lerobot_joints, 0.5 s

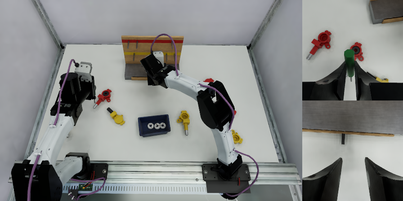R joints 41 123 97 -27 26 27, 438 -8 81, 70 2 -72, 6 -100 4, 41. L joints -2 58 39 -9 6 3, 331 278 175, 88 -13 -47, -15 -99 -1, 15. Camera -174 16 938, 50 0 -87, 1 -100 0
{"right_j1.pos": 40.6, "right_j2.pos": 123.0, "right_j3.pos": 97.2, "right_j4.pos": -27.1, "right_j5.pos": 25.9, "right_j6.pos": 27.3, "right_grip.pos": 45, "left_j1.pos": -2.0, "left_j2.pos": 57.8, "left_j3.pos": 39.1, "left_j4.pos": -8.6, "left_j5.pos": 5.9, "left_j6.pos": 3.2, "left_grip.pos": 16}

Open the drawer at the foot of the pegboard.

{"right_j1.pos": 42.1, "right_j2.pos": 127.6, "right_j3.pos": 101.8, "right_j4.pos": -24.2, "right_j5.pos": 30.6, "right_j6.pos": 31.0, "right_grip.pos": 44, "left_j1.pos": -2.0, "left_j2.pos": 57.8, "left_j3.pos": 39.2, "left_j4.pos": -8.6, "left_j5.pos": 5.9, "left_j6.pos": 3.2, "left_grip.pos": 0}
